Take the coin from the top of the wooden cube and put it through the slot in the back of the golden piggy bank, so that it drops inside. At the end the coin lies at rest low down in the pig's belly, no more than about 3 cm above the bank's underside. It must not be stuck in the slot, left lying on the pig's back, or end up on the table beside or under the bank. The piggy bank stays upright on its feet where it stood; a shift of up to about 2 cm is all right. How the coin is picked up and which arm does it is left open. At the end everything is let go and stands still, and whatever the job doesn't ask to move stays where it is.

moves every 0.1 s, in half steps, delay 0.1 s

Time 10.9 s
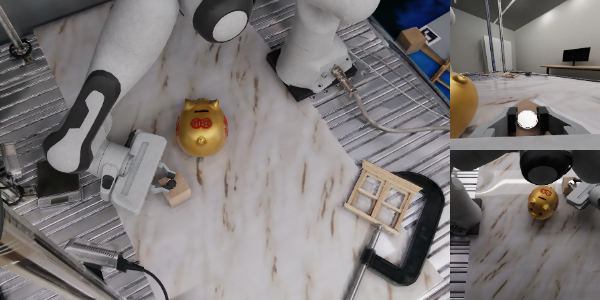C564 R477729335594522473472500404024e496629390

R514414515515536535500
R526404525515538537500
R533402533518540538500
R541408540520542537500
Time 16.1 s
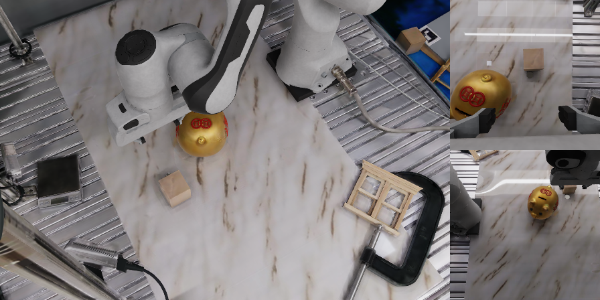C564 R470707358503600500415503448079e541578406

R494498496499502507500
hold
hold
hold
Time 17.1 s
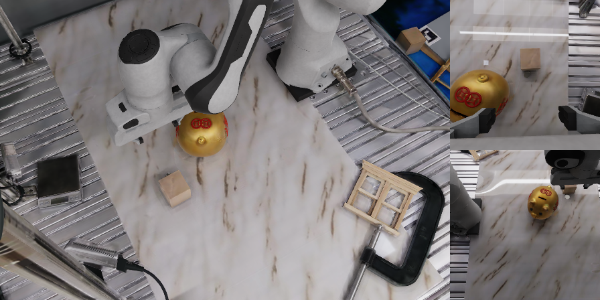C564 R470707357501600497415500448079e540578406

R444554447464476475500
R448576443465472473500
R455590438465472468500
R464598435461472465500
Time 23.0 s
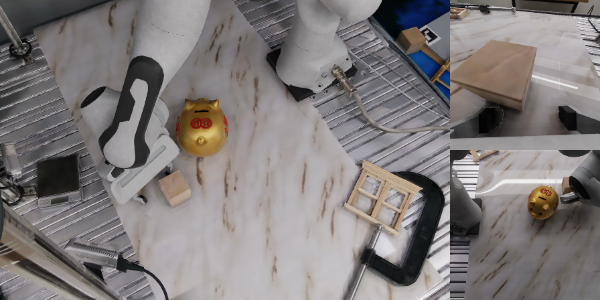C564 R467744337541582460433498426079e508607390

R498506501
R498506501
R498504501
R499504503
R501506502
R501506502
R501504502
R495504503
R487506502
R479506501
R469506504
R459506506
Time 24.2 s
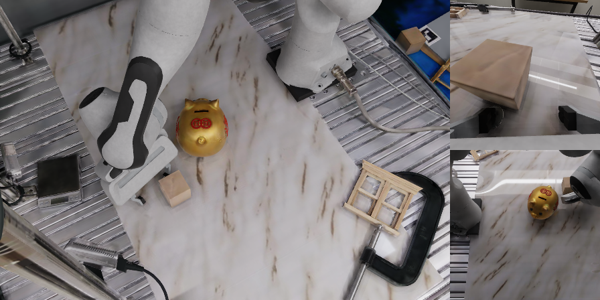C564 R466744336541582460433497426079e507608390

R452506510
R448506512
R448508512504498494500
R447508510503498492500
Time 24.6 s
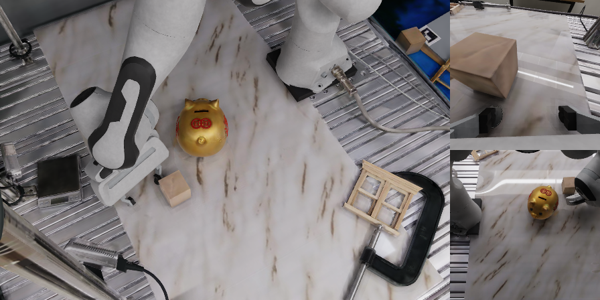C564 R459744335539582459432495427079e506610389

R447508510503498492500
R452508510504498494500
R455508508504498494500
R464508508504496494500
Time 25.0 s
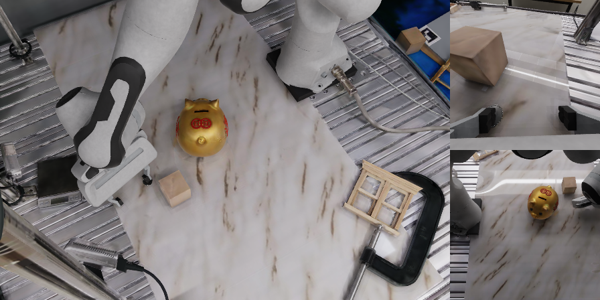C564 R452744335539582458432495427079e504613390

R471508509504496494500
R479508512504496494500
R486508513504498494500
R492502515506498495500
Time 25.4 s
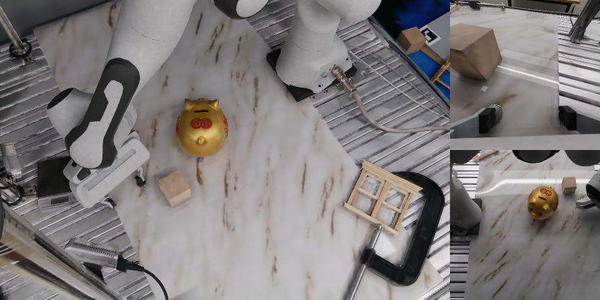C564 R448744334539582458432495427079e502616389

R494498516506496495500
R496486515505496496500
R496476515505496496500
R501466520515506504495
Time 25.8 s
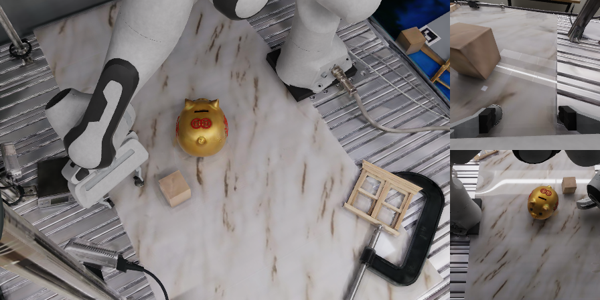C564 R447744334539582458432495427079e502616389

R503454525525514515495
R512448530535520523495
R527442534539522526495
R541442538542526527495
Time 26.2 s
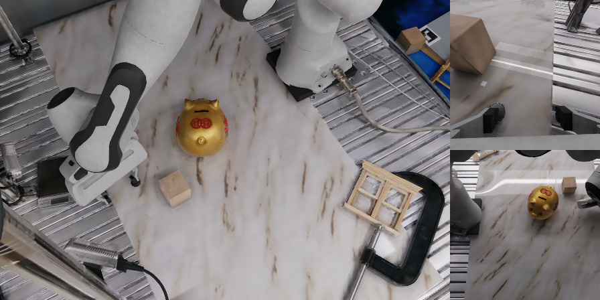C564 R445744335529589464428496431066e506614387

R546444545543528524495
R540450543530520517495
R539456544528520513495
R532462544528520513495
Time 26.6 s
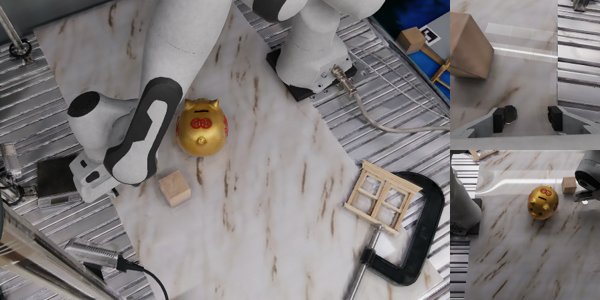C564 R449741337514597479421498439054e515608381

R528466544528520513495
R530470539525520510495
R532474534522518509495
R530476534521518508495
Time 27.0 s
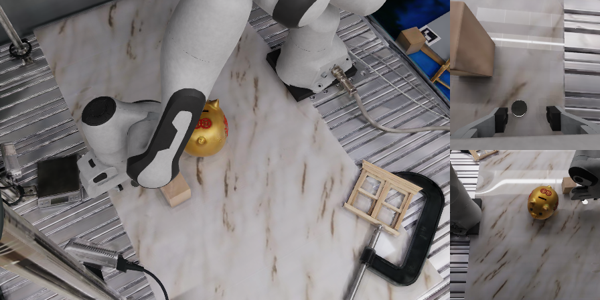C564 R451740340505599491417499445040e521606376

R527478534521516508505
R523478529515514504500
R518478524510510502500
R514480524504508500500
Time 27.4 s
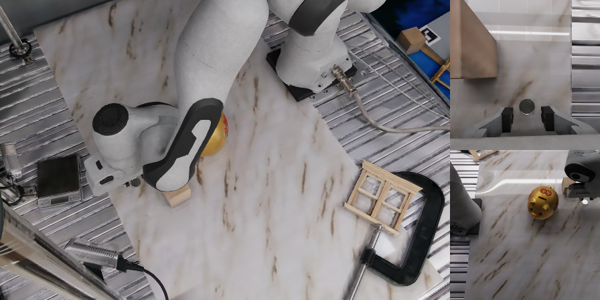C564 R453740341500600499414499449035e526606373

R510480526504506498500
R509480524504506498500
R510480522504506498500
R512480516
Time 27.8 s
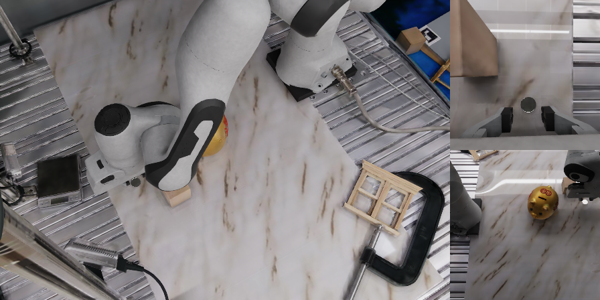C564 R453740343499600500413499450035e527606373

R514480511
R512484506
R508490503
R504498500
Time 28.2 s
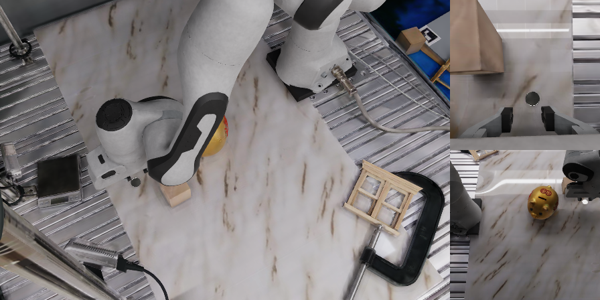C564 R454738345500600501412500452035e528603374

hold
R499504498
R497504499
R497504499
R497504499
R496504497
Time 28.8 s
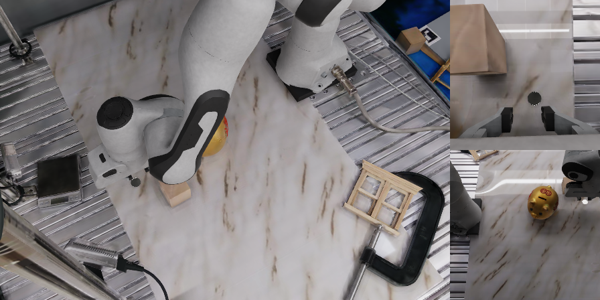C564 R455737345500600500412500452035e528603375

R496504497
R495504498
R495504498
R488514488500500500507
R482524482500500500507
R482526482
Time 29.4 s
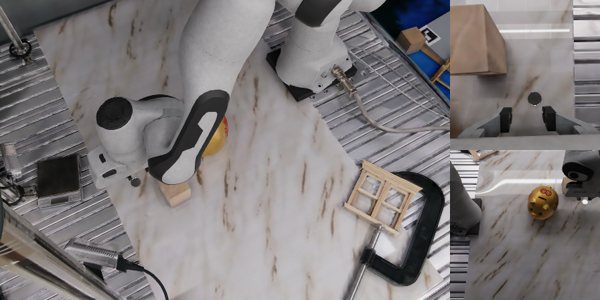C564 R455737344500600501412501452039e528603375

R484532485
R486536489
R489530492
R492526493
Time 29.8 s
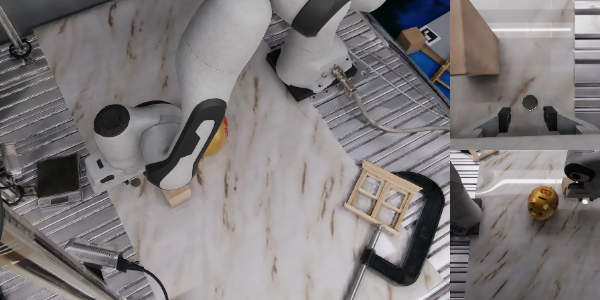C564 R453740343500600502413501451041e527606373

R494524492
R496520491
R496520491496502500500
R496520491494502501500
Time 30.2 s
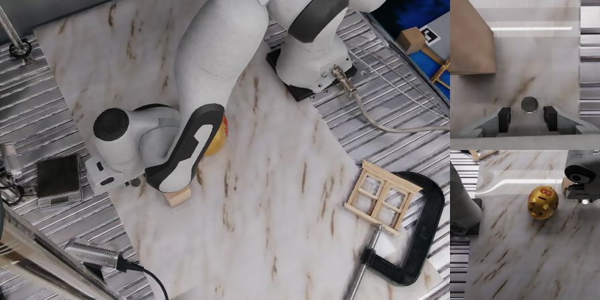C564 R453743343500600503413502451041e526608372

R496518491494502501500
R496518491494502501500
R494518492494502501500
R494518492494502501500
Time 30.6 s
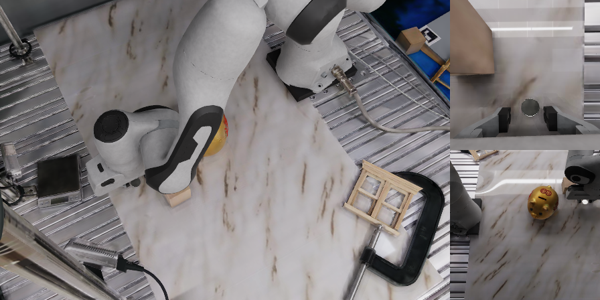C564 R453744343501600503413502451041e525609371

R494518492495502503500
R494518492495502503500
R496518491495502503500
R496516491495502503500
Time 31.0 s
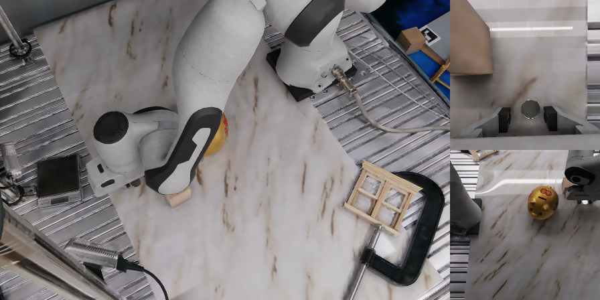C564 R453745343501600503413503451041e525610371

R494514492495502503500
R494510492495502503500
R494510492495502503500
R495510494495500503500
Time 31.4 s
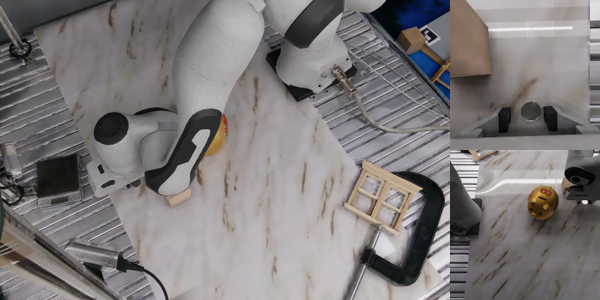C564 R453746343502600503412503452041e525610371

R495508494
R493508495
R493508495
R493508495
R493508495
R493508495
R493508495
R493508495
R493506495497498504495
R493504495497498504495
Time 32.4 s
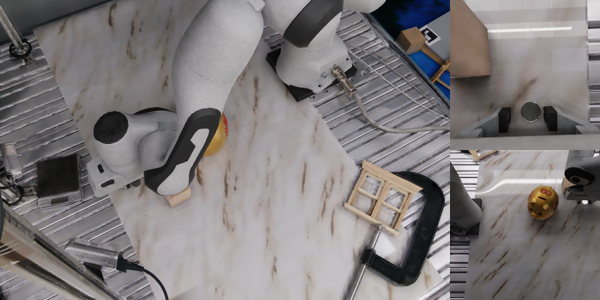C564 R453746343502600502412503453040e524610371

R495504494497498504495
R497504499496498502495
R497504499498498501495
R500504500498498501495
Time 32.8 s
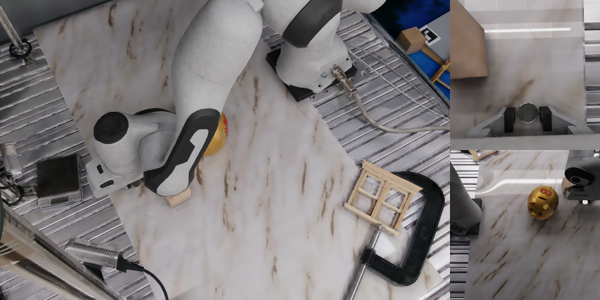C564 R452746342501600501412501452027e524610371

R500504500498498501495
R500504500498498501495
R500504500498498501495
R501504502500500500509
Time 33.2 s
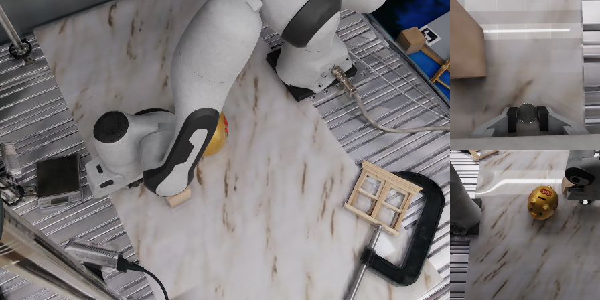C564 R452746342501600500412501452024e524610371

R502504504
R504504503
R504504503
R504504503
